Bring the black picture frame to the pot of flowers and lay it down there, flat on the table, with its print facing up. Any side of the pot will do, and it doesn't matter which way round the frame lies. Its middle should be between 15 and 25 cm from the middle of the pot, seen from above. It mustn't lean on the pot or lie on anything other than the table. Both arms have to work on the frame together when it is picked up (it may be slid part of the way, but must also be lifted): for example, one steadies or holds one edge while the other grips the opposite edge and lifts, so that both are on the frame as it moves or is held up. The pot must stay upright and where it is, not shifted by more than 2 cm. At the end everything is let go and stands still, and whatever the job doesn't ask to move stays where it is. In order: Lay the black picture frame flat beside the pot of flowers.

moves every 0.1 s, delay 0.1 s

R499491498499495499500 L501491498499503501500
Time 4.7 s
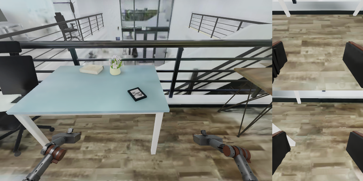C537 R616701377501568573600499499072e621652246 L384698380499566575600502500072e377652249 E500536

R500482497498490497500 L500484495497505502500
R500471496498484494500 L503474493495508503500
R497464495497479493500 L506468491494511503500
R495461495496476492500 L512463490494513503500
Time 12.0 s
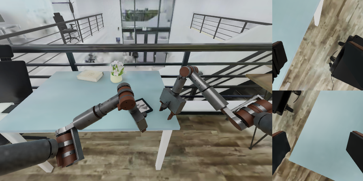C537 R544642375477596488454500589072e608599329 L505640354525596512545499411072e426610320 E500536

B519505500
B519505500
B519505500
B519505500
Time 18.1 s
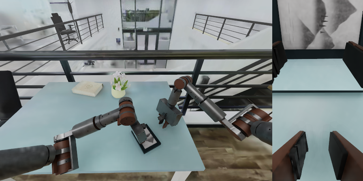C537 R539653363481598490453501588027e607609323 L503653344520598510546499411072e423616316 E500536

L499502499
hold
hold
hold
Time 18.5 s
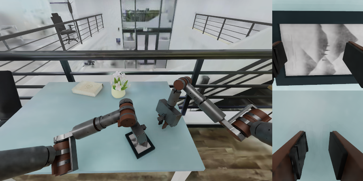C537 R539654363482598490453500588027e607609323 L503654344520598510546499411072e422617316 E500536

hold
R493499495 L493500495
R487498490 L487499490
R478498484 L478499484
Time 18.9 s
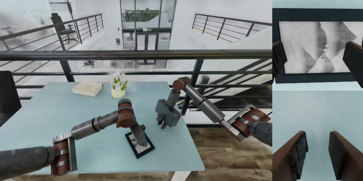C537 R536653361481598490454500589027e605610323 L501654342520597510546499411072e420619315 E500536

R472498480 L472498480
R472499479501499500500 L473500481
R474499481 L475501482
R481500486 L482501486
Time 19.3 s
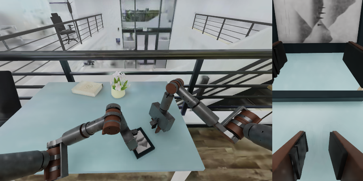C537 R526652354482598491453500588027e599611322 L491653335520597510547499411072e413624313 E500536

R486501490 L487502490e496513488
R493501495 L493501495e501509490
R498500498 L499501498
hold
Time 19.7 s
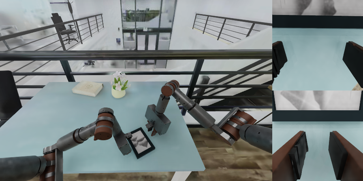C537 R521653350482598491453500588027e595612320 L484655332518598510547500412072e410628310 E500536

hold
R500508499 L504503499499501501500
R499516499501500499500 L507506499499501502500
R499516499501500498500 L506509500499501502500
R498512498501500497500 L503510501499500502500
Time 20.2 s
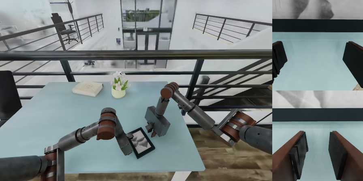C537 R521656350483598492453499588027e595613320 L486656332517598509547500411072e412628310 E500536

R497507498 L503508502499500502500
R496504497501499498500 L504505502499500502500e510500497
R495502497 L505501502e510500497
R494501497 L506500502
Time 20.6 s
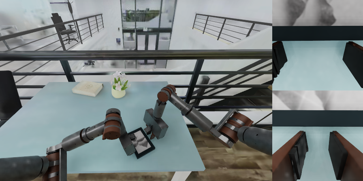C537 R519660349486599493452500588027e593614319 L489659333515599508546500411072e414627310 E500536

R494500497 L506500503
R495499497 L505500503
R496496498 L504496502
R497494499 L503494501
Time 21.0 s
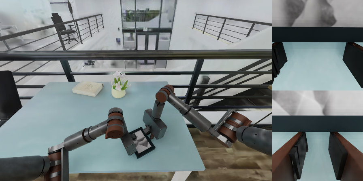C537 R519660349488599494453500588027e592613319 L489659333512599507547500412072e416626310 E500536

R498488499 L502488501
R498483499 L502483501
R498480499 L502480501
R498479499 L502479501
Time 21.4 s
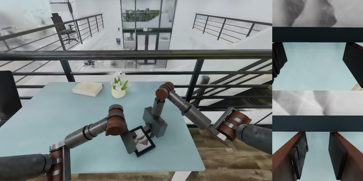C537 R519654349488599493454500589027e591611320 L489654333512599506546500411072e418625311 E500536

R498482500 L502481501
R499486501 L502485500
R499493500 L502492500e498493508
R498498499 L502497501e496495507
